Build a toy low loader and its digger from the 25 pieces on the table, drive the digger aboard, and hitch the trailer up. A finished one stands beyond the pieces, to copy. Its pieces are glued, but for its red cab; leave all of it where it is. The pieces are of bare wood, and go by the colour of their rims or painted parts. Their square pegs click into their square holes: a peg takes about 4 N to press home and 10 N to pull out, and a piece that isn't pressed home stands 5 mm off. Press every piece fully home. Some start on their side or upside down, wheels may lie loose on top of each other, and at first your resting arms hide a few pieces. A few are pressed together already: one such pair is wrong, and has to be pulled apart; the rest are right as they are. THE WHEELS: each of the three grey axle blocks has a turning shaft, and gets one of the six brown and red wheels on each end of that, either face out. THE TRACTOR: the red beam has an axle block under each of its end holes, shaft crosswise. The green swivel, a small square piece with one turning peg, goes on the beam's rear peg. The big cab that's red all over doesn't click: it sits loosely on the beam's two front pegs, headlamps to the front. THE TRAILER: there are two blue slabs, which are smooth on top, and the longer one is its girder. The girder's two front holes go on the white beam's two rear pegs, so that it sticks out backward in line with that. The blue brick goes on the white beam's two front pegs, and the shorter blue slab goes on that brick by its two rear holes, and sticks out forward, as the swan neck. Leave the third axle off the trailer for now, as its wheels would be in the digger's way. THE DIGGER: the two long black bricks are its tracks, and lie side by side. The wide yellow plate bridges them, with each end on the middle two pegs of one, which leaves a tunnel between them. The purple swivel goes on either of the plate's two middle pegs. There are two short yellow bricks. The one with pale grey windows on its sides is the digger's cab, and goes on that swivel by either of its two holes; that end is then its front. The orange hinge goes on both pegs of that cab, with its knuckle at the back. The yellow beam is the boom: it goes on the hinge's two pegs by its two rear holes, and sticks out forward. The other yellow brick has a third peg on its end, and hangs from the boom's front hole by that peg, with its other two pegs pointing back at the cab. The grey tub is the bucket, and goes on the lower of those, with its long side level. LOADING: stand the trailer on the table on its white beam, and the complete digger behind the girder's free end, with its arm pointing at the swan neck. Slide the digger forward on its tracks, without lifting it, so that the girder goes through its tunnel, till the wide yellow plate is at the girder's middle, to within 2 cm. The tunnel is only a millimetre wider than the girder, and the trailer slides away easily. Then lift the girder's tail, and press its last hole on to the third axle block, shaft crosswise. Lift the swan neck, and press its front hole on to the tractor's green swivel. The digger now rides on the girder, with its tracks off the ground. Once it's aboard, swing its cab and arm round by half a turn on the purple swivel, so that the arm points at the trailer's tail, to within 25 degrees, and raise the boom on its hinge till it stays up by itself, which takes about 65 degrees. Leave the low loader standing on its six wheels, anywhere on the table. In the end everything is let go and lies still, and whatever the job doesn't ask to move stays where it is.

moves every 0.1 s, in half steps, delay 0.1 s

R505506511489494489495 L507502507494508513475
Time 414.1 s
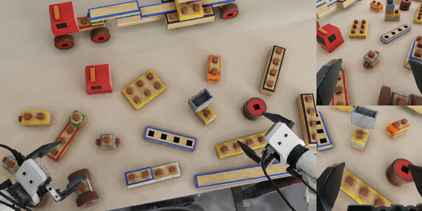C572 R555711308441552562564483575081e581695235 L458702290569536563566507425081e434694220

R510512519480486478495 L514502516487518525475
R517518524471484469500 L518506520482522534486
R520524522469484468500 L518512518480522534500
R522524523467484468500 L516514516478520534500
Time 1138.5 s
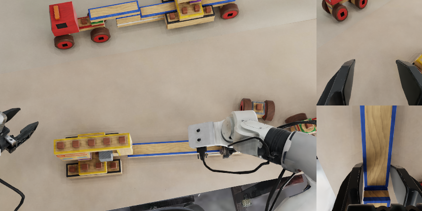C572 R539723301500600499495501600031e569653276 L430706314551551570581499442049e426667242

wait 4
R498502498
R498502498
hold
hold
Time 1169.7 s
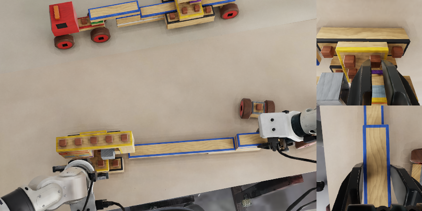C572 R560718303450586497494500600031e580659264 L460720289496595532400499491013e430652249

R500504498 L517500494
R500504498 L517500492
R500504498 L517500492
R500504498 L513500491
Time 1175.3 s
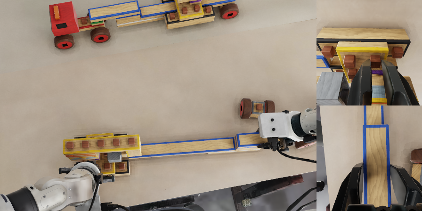C572 R560718303450586497494500600031e580659264 L464720287498595531400500493013e431652250

R500504498 L499500506
R500504498 L499500506
R500504498 L499500506
R500504498 L499500506
R500504498 L499500506
R500504498 L499500506
R500504496 L499500506
R500504498 L499500506
R500504498 L499500506
R500504498 L499500506
R500504498 L499500506
R500504498 L501500506
R500504498 L503500506
R500504498 L505500507
R500504498 L505500507
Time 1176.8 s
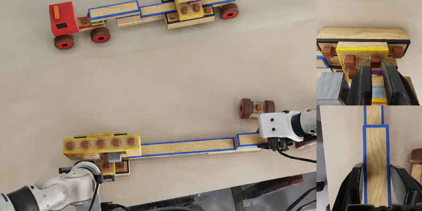C572 R560718303450586497494500600031e580659264 L464720287497595530400500493013e431652251

R500504498 L507500507
R500504498 L509500507
R500504498 L509500507
R500504498 L509500507
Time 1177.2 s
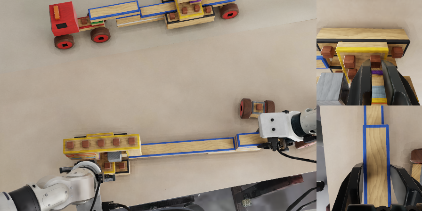C572 R560718303450586497494500600031e580659264 L464720287496595530400499492013e431652251

R500504498 L509500505
R500504498 L507500505
R500504498 L507500505
R500504496 L507500505
R500504498 L507500505
R500504498 L507500505
R500504498 L507500505
R500504498 L507500505
R500504498 L507500505
R500504496 L507500505
R500504496 L507500505
R500504498 L509500505
R500504498 L509500507
R500504496 L511500507
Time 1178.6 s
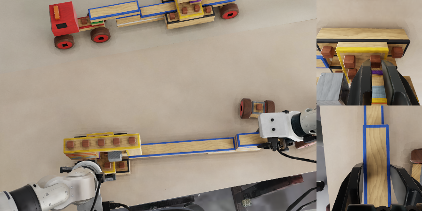C572 R560718303450586497494500600031e580659264 L464720288496595531400499492013e432652252

R500504498 L511500507
R500504498 L509500507
R500504498 L509498505
R500504498 L509498505
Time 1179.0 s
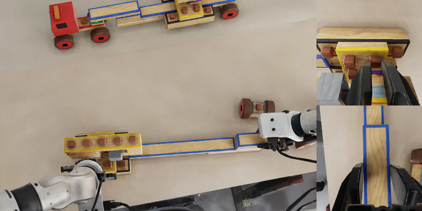C572 R560718303450586497494500600031e580659264 L464720288496595531400499492013e432652253

R500504498 L507500505
R500504498 L507500505
R500504498 L507498505
R500504498 L507500505
R500504498 L507500505
R500504498 L507500505
R500504496 L507498505
R500504498 L507498505
R500504498 L507500505
R500504496 L507500505
R500504498 L517498506
R500504498 L528500505
R500504498 L534498506
R500504496 L538498502
R500504496 L540498503501500494490
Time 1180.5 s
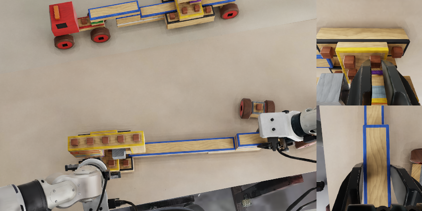C572 R560718303450587497494500600031e580659264 L468720289495595531400498491013e434652256

R500504496 L540498501
R500504496 L536498502
R500504496 L532498502
R500504496 L528498501
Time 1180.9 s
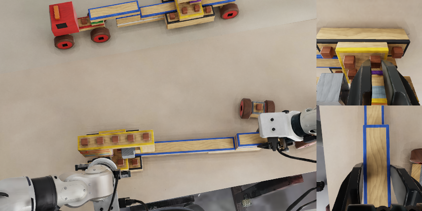C572 R560718303450587497494500600031e580659264 L472720289495595531401498490013e436652261

R500504496 L528498501
R500504496 L534498502501504494490
R500504496 L538498500501506492490
R500504496 L538498500501506488490
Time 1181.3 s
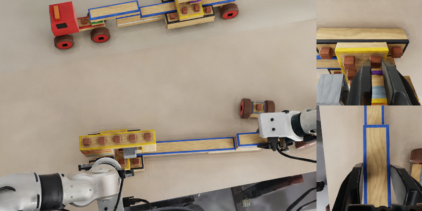C572 R560718303450587497494500600031e580659264 L472720289490595530401494488013e438652263

R500504496 L536498500502508486490
R500504496 L536498500502510484490
R500504496 L536498500502510486490
R500504496 L536498500502510486490
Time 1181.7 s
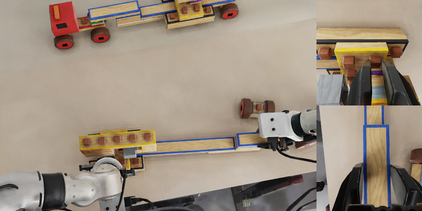C572 R560718303450587497494500600031e580659264 L472720289489595530401493487013e439653264

R500504496 L536498500502510486490
R500504496 L536498500502510484490
R500504496 L536498500502510484490
R500504496 L536498500502510486490
R500504496 L536498500502510486490
R500504496 L536498500502510486490
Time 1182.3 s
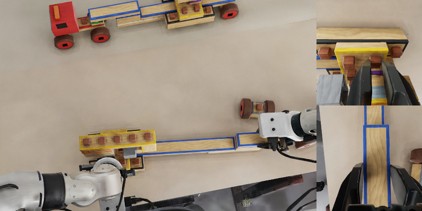C572 R560718304450587497494500600031e580659264 L472720289489595530401493486013e439653264

R500504496 L536498500502512484490
R500504496 L536498500502512484490
R500504496 L536498500500510486490
R500504496 L536498500502510486490
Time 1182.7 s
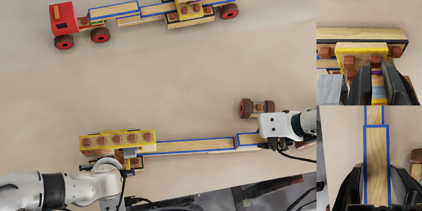C572 R560718304450587497494500600031e580659264 L472720289490595530401493486013e439653264

R500504496 L536498500502510486490
R500504496 L536496502502512486490
R500504496 L536498500502512486490
R500504496 L536498500502514484490
R500504496 L536498500502516482490
R500504496 L534498498502518480490
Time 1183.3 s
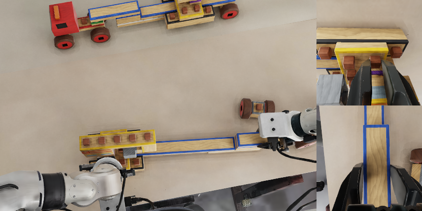C572 R560718304450587497494500600031e580659264 L472720289490595530401494486013e438653264

R500504496 L534498498502520482490
R500504496 L534498498502518484490
R500504496 L534498498500514486490
R500504496 L534498498500514486490
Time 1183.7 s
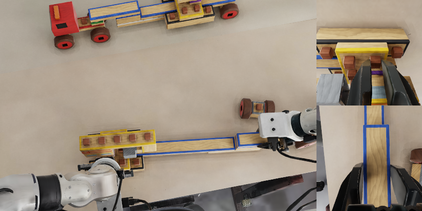C572 R560718304450587497494500600031e580659264 L472720289493595531401496490013e437653262

R500504496 L534498498500512486490
R500504496 L532498498501512488490
R500504496 L516498500500506496490
R500502496 L514498498500506496490
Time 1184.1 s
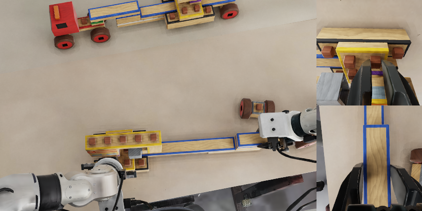C572 R560718304450587497494500600031e580659264 L475720289499595531400501493013e437652262

R500502496 L514498498500506496490
R500504496 L514498500501506494490
R500504496 L514498500501504494490
R500502496 L514498498500506496490
R500502496 L514498500500504496490
R500504496 L514498498500504496490
R500502496 L514498498500506496490
R500502496 L514498500501506494490
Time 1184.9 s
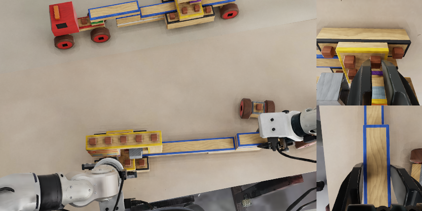C572 R560718304450587497494500600031e580659264 L475720289499595531400501493013e438653263

R500504496 L512498499501506494490
R502502498 L528498499501506494490
R500502498 L542498501500504496490
R500504496 L552498502501504494490
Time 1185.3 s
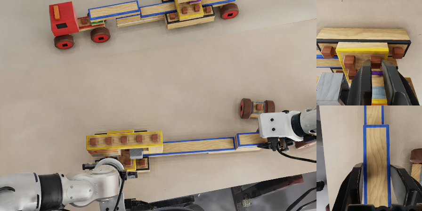C572 R560718303450587497494500600031e580659264 L478720289499595532400500495013e439653264

R500504496 L554498500499502494490
R500502496 L552496502
R500502496 L554496502501502494490
R500504496 L548496503501502494490
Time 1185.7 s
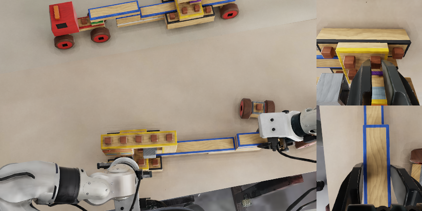C572 R560718303450587497493499600031e580659264 L485721289499595531400500495013e445654271

L544496503501502494490
L540496503501502494490
R500502496 L530496503503502494490
R500502496 L528496503503502492490
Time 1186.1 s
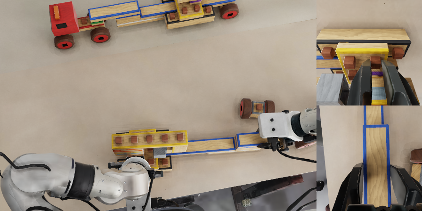C572 R560718303450587497493499600031e580659264 L490721289498595531400500495013e450654274

R500504496 L528496503501504492490
L532496502501504494490
L534496502501504494490
R500502496 L532496502501502494490
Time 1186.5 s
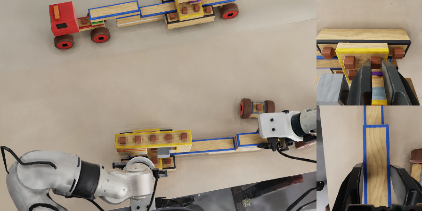C572 R560718303450587497493499600031e580659264 L492721290498595531400500494013e452655275

R500502496 L526496503501504492490
R500502496 L520496502501504492490
L518496502501504492490
L518496500501504494490
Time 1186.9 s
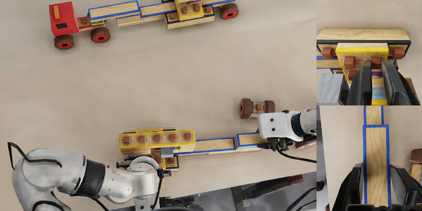C572 R560718303450587497493499600031e580659264 L493721290498595531400500494013e453655276

L518496500501504494490
L518496502503504494490
L516496502503504494490
L516496502501504494490
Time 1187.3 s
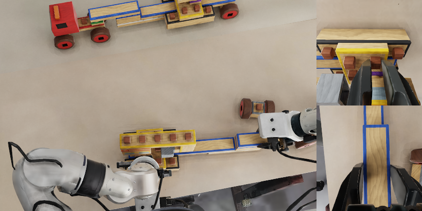C572 R560718303450587497493499600031e580659264 L493721290498595531400500494013e454655277

L516496502501504494490
L516496500501504494490
L516496502503504492490
L516496502503504492490
L516496500501504494490
L516496500501504494490
L516496500501504494490
L532496502501504494490
L550496504503504494490
L558496505503504494490
L560496505501502494490
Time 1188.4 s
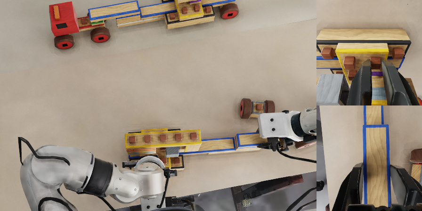C572 R560718303450587497493499600031e580659264 L498721290498595531400500495013e458656278

L560496505501502492490
L560496505501500494490
L554496506501502494490
L550496506501502494490
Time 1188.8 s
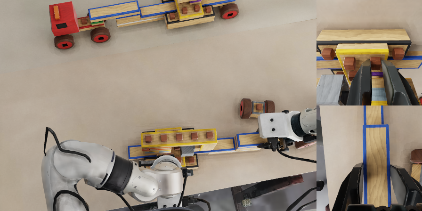C572 R559718303450587497493499600031e580659264 L506721290498595531400500495013e466657280

L544494503501502492490
L532494504501500492490
L528494503501502494490
L528494503
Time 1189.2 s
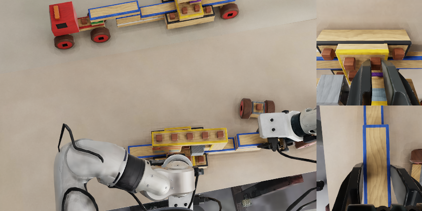C572 R559718303450587497493499600031e580659264 L511721291499595531400501495013e470658281

L530494503
L530494503501502494490
L530494503501502494490
L528494501501502494490
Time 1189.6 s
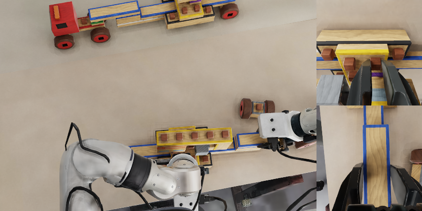C572 R559718303450587497493499600031e580659264 L513721291499595530400500495013e473658281

L522494502501502494490
L518494502503502494490
L514494502503502494490
L514494502503502494490
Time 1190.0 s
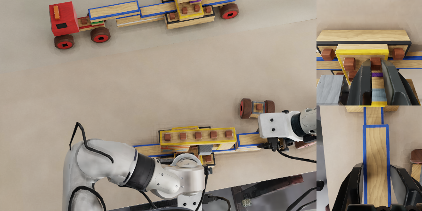C572 R559718303450587497493499600031e580659264 L515721291499595530400500495013e474659281

L514494500501502494490
L512494501501502494490
L512494501501502494490
L512494499501502494490
L512494501501502494490
L512494501501502494490
L514494502501502494490
L512494501503502494490
L512494501501502494490
R500500498 L512494501501502494490
R500500500 L512494501501502494490
R500500500500500500517 L512494501503502494490
R500500500500500500517 L512494501503502494490
R500500500500500500514 L512494501501502494490
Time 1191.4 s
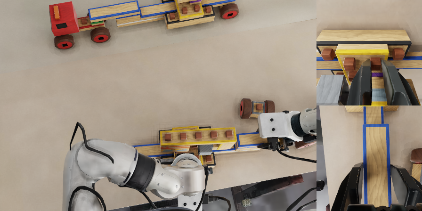C572 R560719303451587496494501600045e580659265 L515721291499595530400500495013e474659281

R498494502 L512494501501502494490
R500494502 L512494501501502494490
R500494502 L512494501503502494490
R500494502 L512494501503502494490
R502486502 L512494501503502494490
R504476502 L512494501
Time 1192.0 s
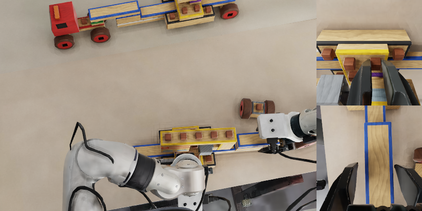C572 R560719303451587496493501600046e580659264 L515721291499595530400501495013e474659281

R507462505 L512494501
R511454505 L512494501
R507464507 L512494501
R503476506 L510494501
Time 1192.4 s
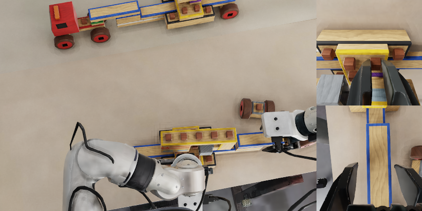C572 R562714303452587495493501600046e580658263 L515721291499595531400501495013e474659281

R499486508 L510494503
R499486508 L510494503
R497488508 L510494503
R497488508 L510494503
R497488508 L510494503
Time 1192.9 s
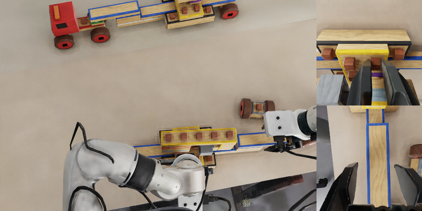C572 R562714303452587495493502600046e581657263 L515721291500595531400501495013e474659281

R497488508 L510496501
R497488508 L506496503
R497488508 L500496504
R497488508 L498496504
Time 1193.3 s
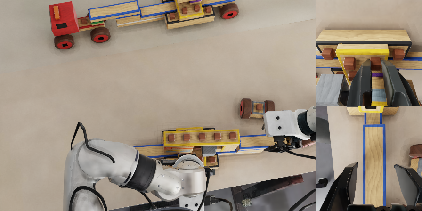C572 R562714303451587496493501600046e581657263 L517721290502595531400503497013e474659281

R497490506 L498496504
R500492504 L498496504
R500496502 L495496506
L495498506
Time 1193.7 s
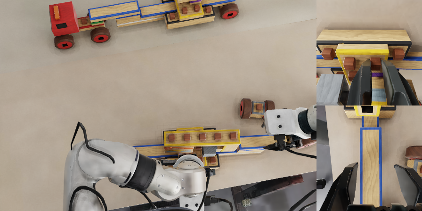C572 R561713303450587497493500600046e581657263 L517721290503595531400504497013e474659281

L495498506
L495496506
L495498506
L498498502
L500500500500500500490
L500500502500500500518
L498500502500500500518
L496500502500498502513
L492500503
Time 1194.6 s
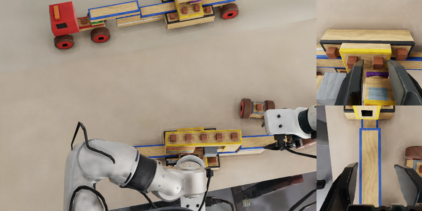C572 R561713304450587497494500600046e581657263 L518721290505595531400505499029e474659281

L490500503
L490500503
L490502503
L490492501
L490484499
L488470497
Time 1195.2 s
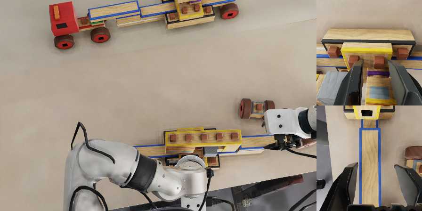C572 R561713304450587497494500600046e581657263 L519719290506595531400507499029e474658281

L487462492499496506500
L487474494
L488490497
L488500501498496504500
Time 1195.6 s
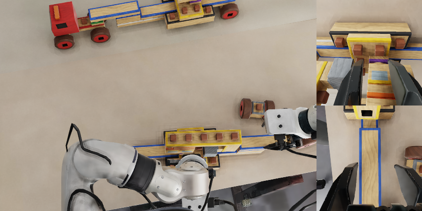C572 R561713304450587497494500600046e581657263 L519714289506595532400506499029e474655280

L488500501
L488500501498496504500
L488502501497496506500
L488502501499496506500
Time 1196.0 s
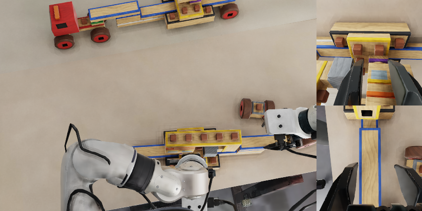C572 R561713304450587497494500600046e581657263 L519714289506595531400506499029e474655280

L488502501499496506500
L488502501500496504500
L488502501500496504500
L486502502499494506500
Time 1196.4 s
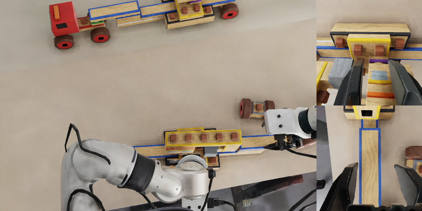C572 R561713304450587497494500600046e581657263 L519714289506595531400506500029e474655280

L486502502499494506500
L488502503499494506500
L485506506499494506500
L483510508499494508500
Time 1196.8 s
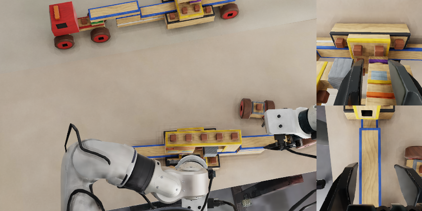C572 R561713304450587497494500600046e581657263 L519714289506595531400507499029e474655280

L480512514499492510500
L478512516499492512500
L481510510499494510500
L483508506499494508500
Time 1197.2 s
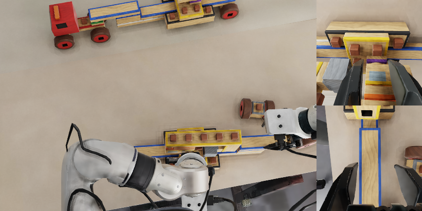C572 R561713304450587497494500600046e581657263 L518715291503595531400504498029e474656281

L486506502499494506500
L486504502499496506500
L485504504499496506500
L486504502499496506500
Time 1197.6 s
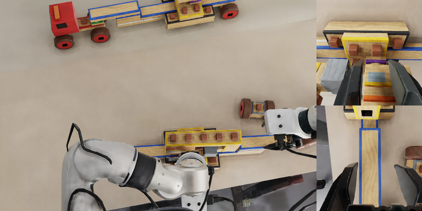C572 R561713304450587497494500600046e581657263 L518716291503595531400504498029e474656281

L485504504499494506500
L485504504499494506500
L485504504499494506500
L485504504499494506500
L485504504499494506500
L486504502499496506500
L486504502499496506500
L490502503
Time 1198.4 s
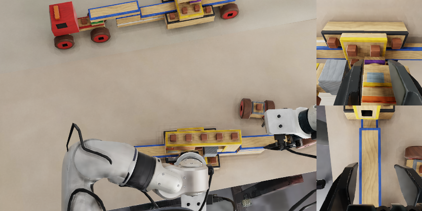C572 R561713304450587497494500600046e581657263 L517716291502595531400503497029e474656281

L490502503
L492502503
L492502503
L490502503
L490502501
L492502501
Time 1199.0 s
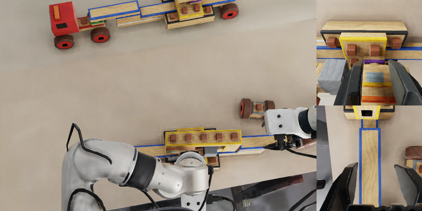C572 R561713304450587497494500600046e581657263 L517716291502595531400503497029e474656281

L492502501
L492502501
L490502501
L490508501
L492514501
L492518501
L494518501
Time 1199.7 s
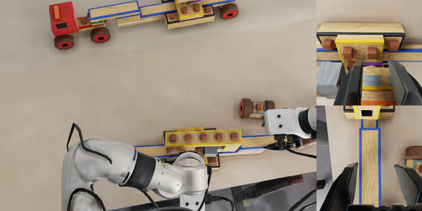C572 R561713304450587497494500600046e581657263 L516718291500595530400501496029e474657281

L492514503
L490510501
L486506500
L484502500
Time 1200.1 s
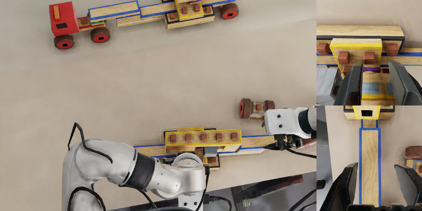C572 R561713304450587497494500600046e581657263 L515719291501595531400502496029e473658281

L482502500
L480502500
L480502500
L478504500
